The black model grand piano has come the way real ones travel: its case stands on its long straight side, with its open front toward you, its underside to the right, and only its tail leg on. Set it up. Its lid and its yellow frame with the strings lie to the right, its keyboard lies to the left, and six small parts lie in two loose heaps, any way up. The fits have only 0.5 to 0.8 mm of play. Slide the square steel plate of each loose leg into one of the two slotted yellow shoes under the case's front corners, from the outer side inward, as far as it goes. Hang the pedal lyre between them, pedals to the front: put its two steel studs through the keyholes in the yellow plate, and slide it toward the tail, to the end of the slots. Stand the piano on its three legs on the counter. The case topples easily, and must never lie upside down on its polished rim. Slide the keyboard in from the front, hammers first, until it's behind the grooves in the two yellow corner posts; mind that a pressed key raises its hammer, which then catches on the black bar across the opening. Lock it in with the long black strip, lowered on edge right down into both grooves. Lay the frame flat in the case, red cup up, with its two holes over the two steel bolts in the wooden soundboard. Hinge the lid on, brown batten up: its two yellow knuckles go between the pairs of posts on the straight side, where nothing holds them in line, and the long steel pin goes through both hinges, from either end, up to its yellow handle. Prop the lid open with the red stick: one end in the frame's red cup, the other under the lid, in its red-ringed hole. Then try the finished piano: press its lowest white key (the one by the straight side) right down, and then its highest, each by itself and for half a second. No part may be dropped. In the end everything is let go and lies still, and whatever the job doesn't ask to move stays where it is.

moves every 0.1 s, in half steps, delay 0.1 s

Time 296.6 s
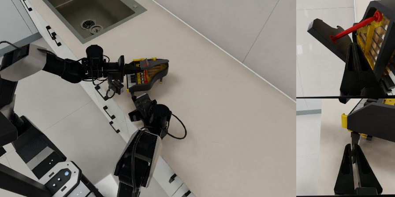C559 R490677359448515584585500553000 L502656378598515513485599498000

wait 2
R498500504
R496502508
R497500515
R496500521
R496500518
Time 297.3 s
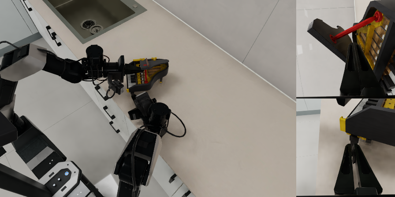C559 R490676361448515584585500553000 L502656378598515513485599498000

R497502515
R497502512
R499502511
R499502508
R501502507
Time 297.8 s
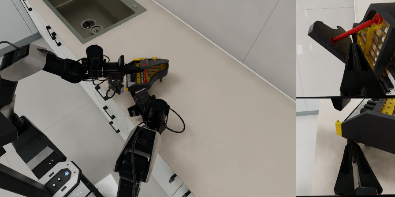C559 R489676364447515584585500553000 L502656378598515513485599498000

R502500499
R504498492
R507498479502500499530
R508498468502500499530
R514496466500500500521
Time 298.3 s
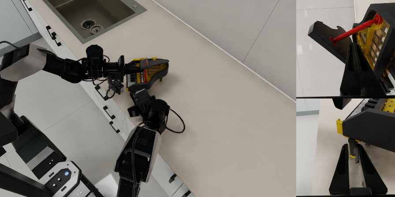C559 R490677362447515584585500553025 L502656378598515513485599498000

R514494469
R515494473
R511496479
R511496481
R507496487
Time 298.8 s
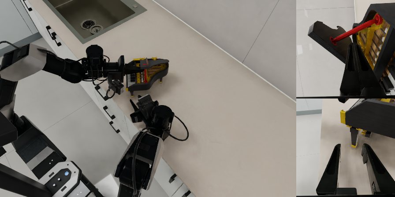C559 R492676356447515583585501553029 L502656378598515513485599498000

R507496487
R508496484
R509498483
R507498489
R504498495
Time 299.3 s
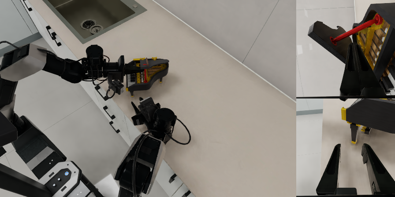C559 R494676354447515584585501553029 L502656378598515513485599498000

hold
hold
L488496501
L478492502
L459488499
L446482499
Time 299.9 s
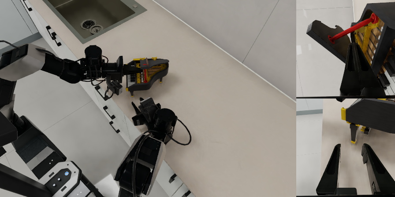C559 R494675354447515584585500553029 L499656378598515513485599498000

L462484517500500513500
L483486533500498526500
L491476545500498530500
L489476544500500533500
L476488544498500534500
